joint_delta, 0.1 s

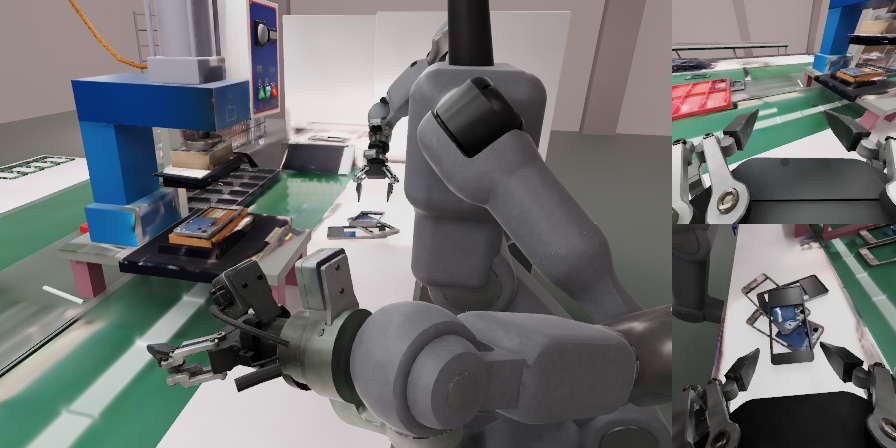R joints -55 -20 -24 84 59 42 -71, 222 -471 58, -3 68 -74, 100 -4 -9, 87. L joints 105 -65 -99 -116 -39 22 65, 300 464 203, 90 -35 -27, -37 -93 -2, 88. Camera 34 862 511, 21 -91 -37, -97 -23 1

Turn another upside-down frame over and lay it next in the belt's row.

R506504495497501503497501
